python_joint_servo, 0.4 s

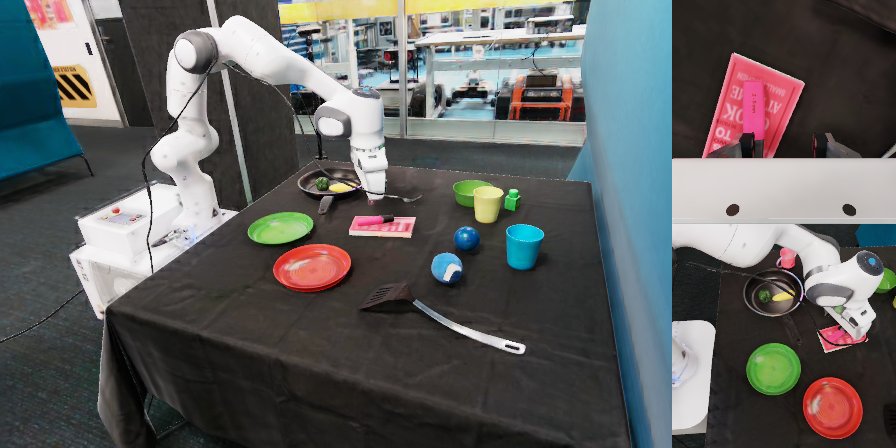R joints 6 16 -4 -112 7 126 9, 598 37 89, -5 7 -100, -57 81 9, 50. Camera 1009 -917 558, -42 78 -47, 90 44 -9
arm.servo_j([0.101, 0.284, -0.061, -1.948, 0.125, 2.198, 0.150])
arm.gripper.move(0.050)

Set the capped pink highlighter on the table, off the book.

arm.servo_j([0.104, 0.320, -0.079, -1.907, 0.090, 2.227, 0.183])
arm.gripper.move(0.051)
